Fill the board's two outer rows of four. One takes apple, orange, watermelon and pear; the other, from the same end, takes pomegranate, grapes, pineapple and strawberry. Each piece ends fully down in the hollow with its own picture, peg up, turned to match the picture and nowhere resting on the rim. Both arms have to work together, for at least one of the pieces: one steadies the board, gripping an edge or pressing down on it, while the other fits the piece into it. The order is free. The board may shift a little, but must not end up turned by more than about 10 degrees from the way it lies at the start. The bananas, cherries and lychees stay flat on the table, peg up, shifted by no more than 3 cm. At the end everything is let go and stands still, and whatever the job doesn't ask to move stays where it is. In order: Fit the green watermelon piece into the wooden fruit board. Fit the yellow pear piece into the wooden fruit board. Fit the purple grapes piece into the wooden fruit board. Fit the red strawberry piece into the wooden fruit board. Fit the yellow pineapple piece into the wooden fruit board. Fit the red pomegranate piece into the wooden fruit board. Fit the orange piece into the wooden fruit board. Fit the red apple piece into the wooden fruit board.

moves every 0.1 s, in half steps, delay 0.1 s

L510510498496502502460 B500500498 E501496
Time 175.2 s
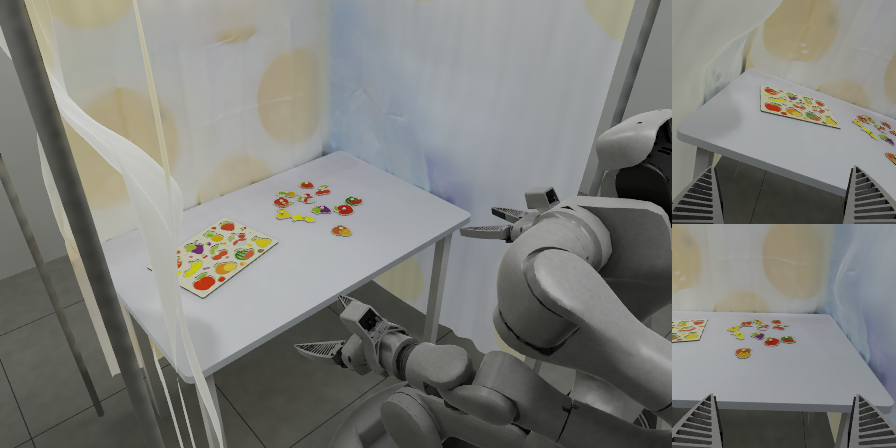C534 R588682522437536569573498568119e679642387 L492686438441539571563468571110e606640321 E500533

L517518496490506502460
L529534491485510503460e461476445
L539546489479514503460e448468434
L550554491476518506460
L549554489475518507460
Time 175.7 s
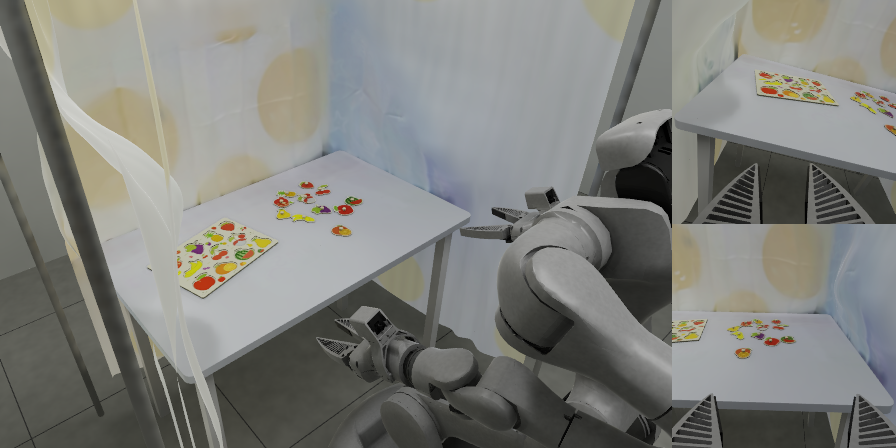C534 R588682522437536569573498568119e678642387 L499694437446547570570479568027e600636314 E500533

L532534491485510503474
L525528493487508502494
L526532491486510504500
L528532492486510504500
L522524493489506504500
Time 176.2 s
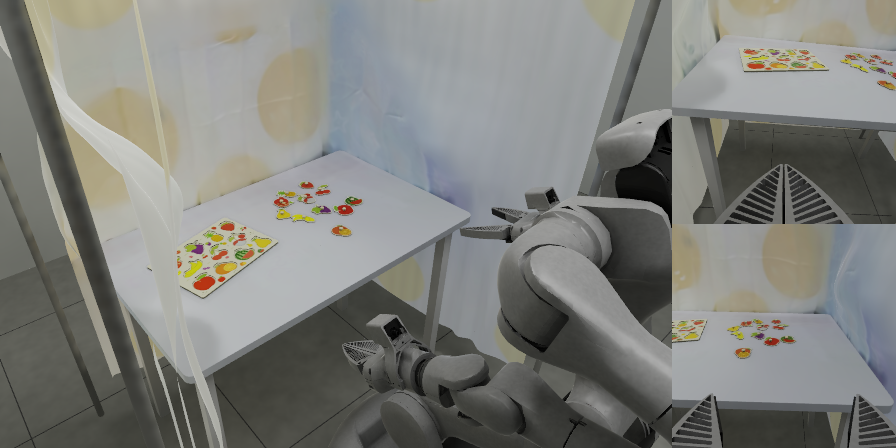C534 R588682522437536569573498568119e678642387 L507703435450554568577492563000e595632308 E500533

L518520494492506503500
L515518495493504502500
L513514498495504503500
L508512497496504502500
L507510498496502502500
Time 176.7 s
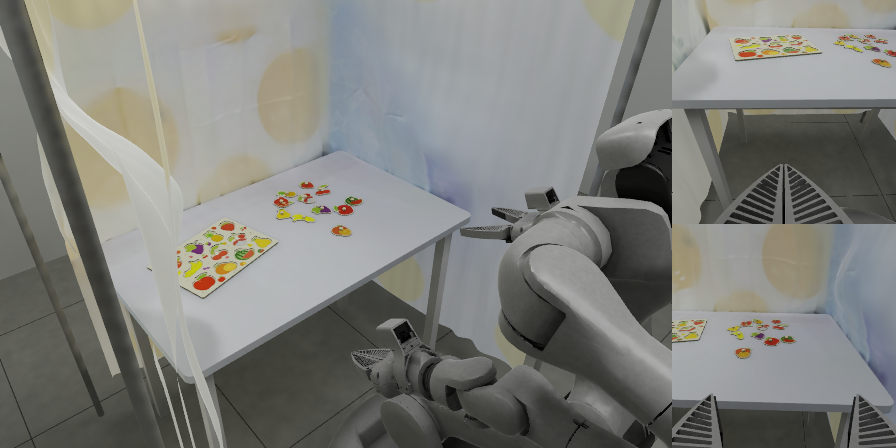C534 R588682522437536569573498568119e678642387 L510706434452556567579496561000e593631306 E500533

L508508497496502502500
L508510497496502502500
L508512497496502502500
L505508497
hold
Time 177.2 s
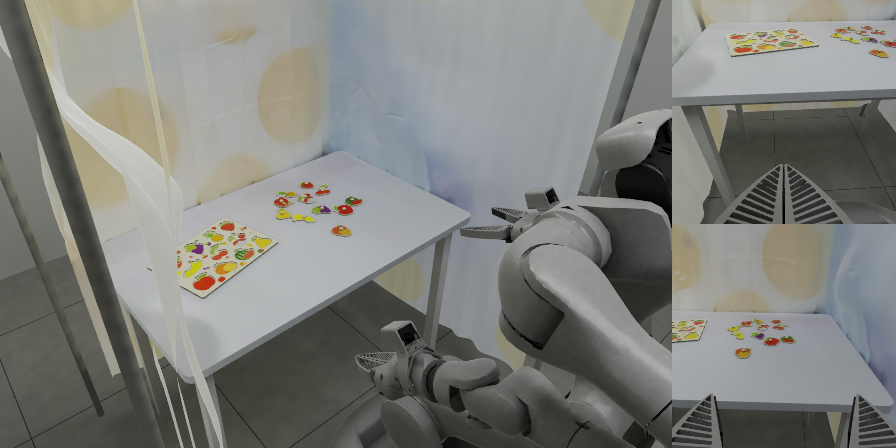C534 R588682522437536569573498568119e678642387 L511708433452558566580498560000e592631306 E500533

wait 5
B505501500
B510502501
B515502501
B519503501
B521504501
B521505501
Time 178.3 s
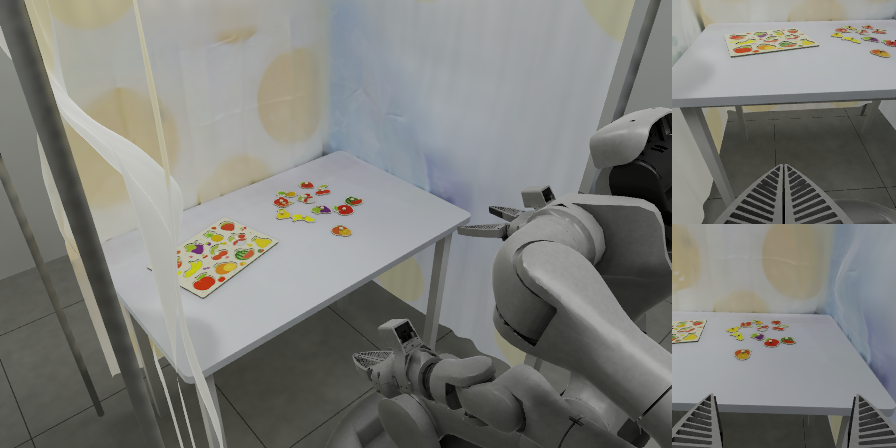C534 R586682524437536569573498568119e676642389 L509708436452558566580499560000e590631308 E500533

B521505501
B521506501
B521505501
B521506502
B522505501
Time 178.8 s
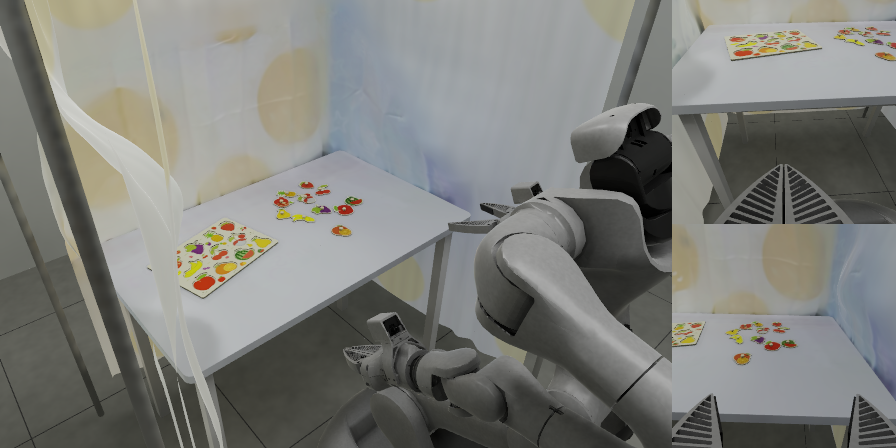C534 R581682528437536569573498568119e671642393 L504708439452558566580499560000e585631312 E500533

B522505502
B522505502
B522505502
B521506501
B521506501
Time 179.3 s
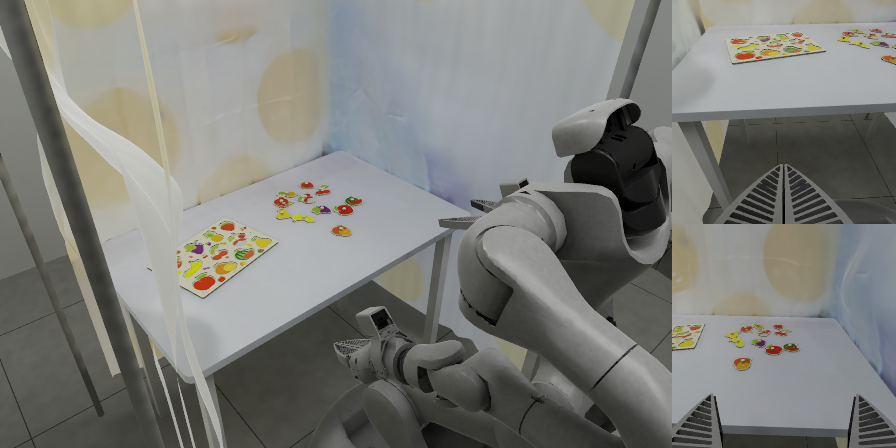C534 R575682532437536569573498568119e666642398 L499708443452558566580499560000e580631316 E500533

B521506502
B521505502
B522505502
B522505502
B522505502
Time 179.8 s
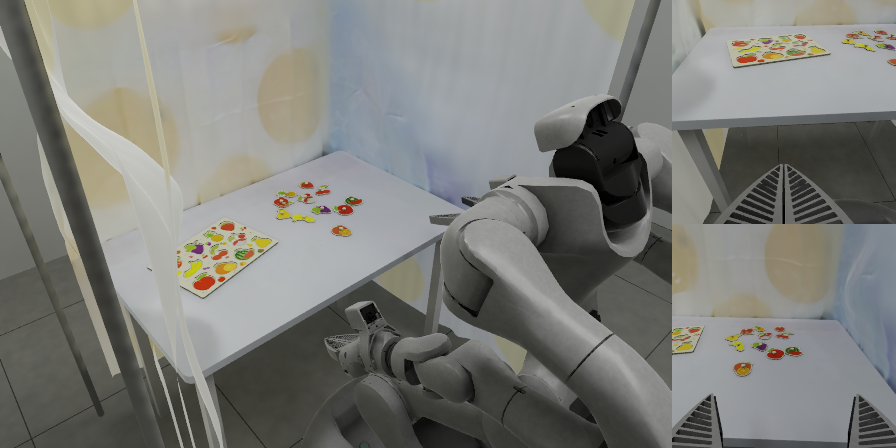C534 R571682536436536568573498569119e662642401 L495708447451558566580499560000e576631320 E500533

B522506501
B521506501
B521506501
B521505502
B521505502
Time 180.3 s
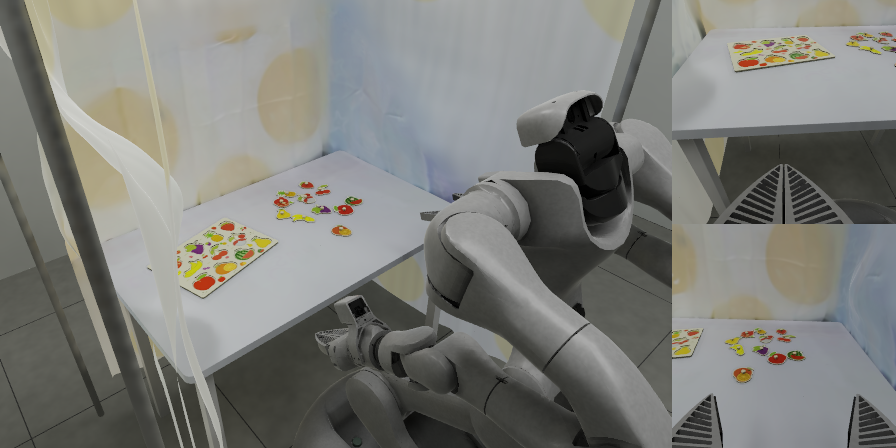C534 R566682540436536568573498569119e657642406 L490708450451558566580499560000e572631324 E500533

B522505502
B522505502
B522505502
B522506501
B521506501
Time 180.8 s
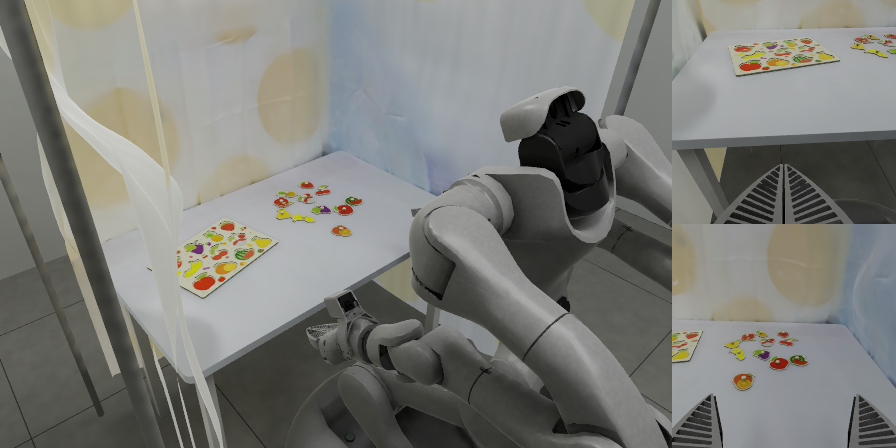C534 R560682544436536568572498569119e652642410 L484708454451558565579499561000e567631328 E500533

B521506502
B521505502
B521505502
B522505501
B522505501
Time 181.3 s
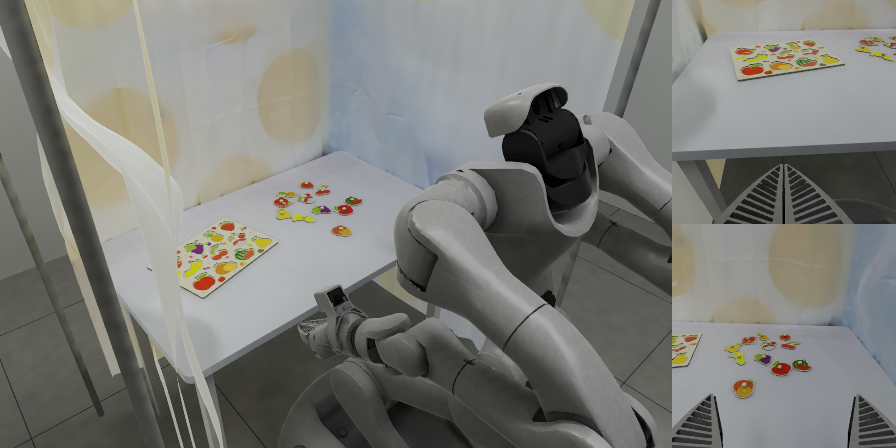C534 R555682548436536568572498569119e647642414 L479708458451558565579499561000e562631332 E500533

B522505502
B522506502
B521506502
B521506501
B521505501
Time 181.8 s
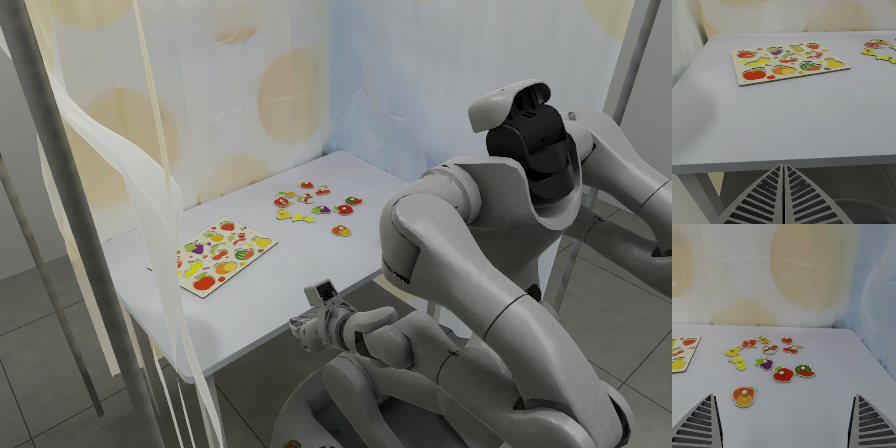C534 R549682552436536567572498570119e643642419 L474708461450558565579499561000e558631336 E500533

B521505502
B522505502
B522505502
B522505502
B522506502
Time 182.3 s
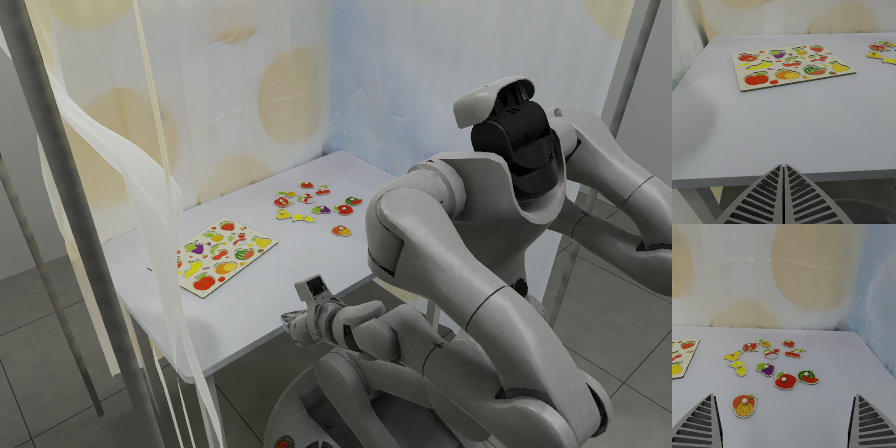C534 R545682555435536567572498570119e638642422 L470708465450558565579499562000e554631339 E500533

B521506501
B521506501
B521505502
B521505502
B522505502
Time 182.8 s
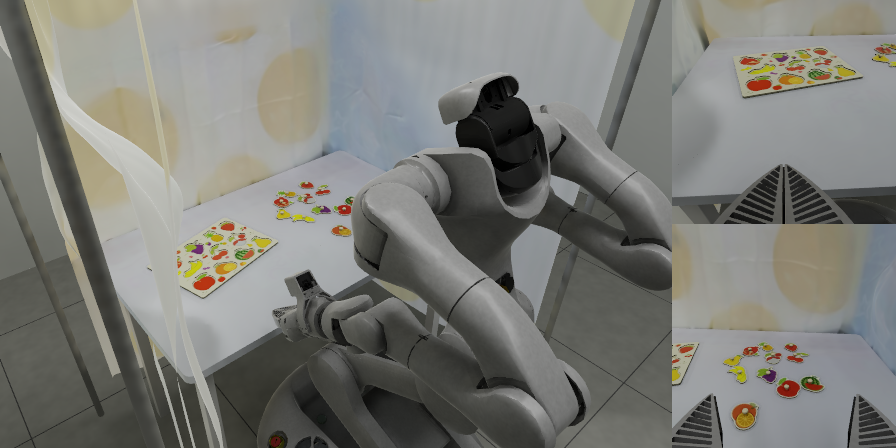C534 R539682559435536567571498570119e633642426 L465708468450558565579499562000e549631343 E500533

B522505501
B522505501
B522505501
B522506502
B521506502
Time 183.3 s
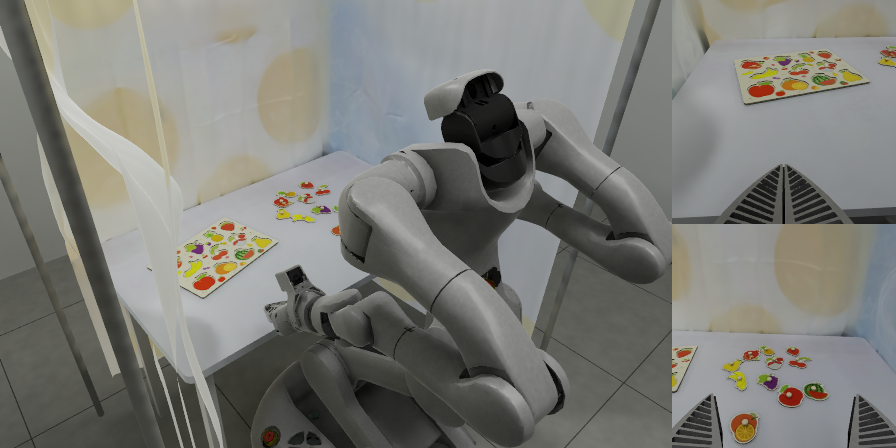C534 R534682563435536567571498570119e628642431 L460708472450558564578499562000e544631347 E500533

B521506502
B521505502
B521505501
B522505502
B522505502
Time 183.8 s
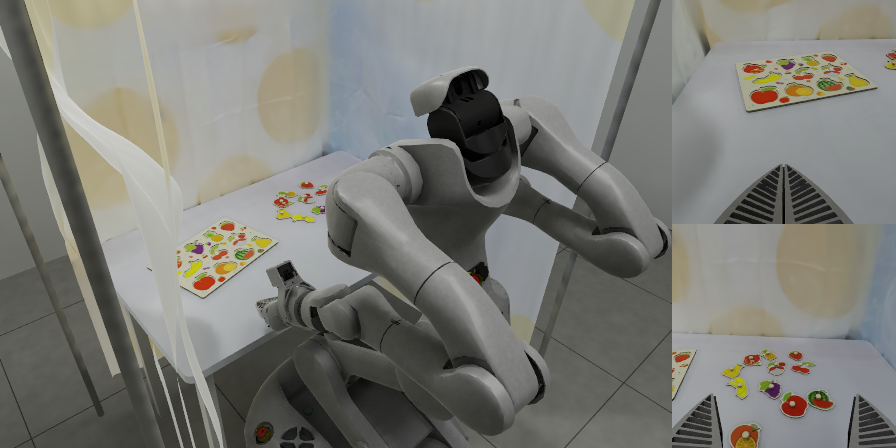C534 R528682567435536567571498571119e623642435 L455708475449558564578499562000e540631351 E500533

B522505502
B522505501
B522506501
B521506502
B521506502
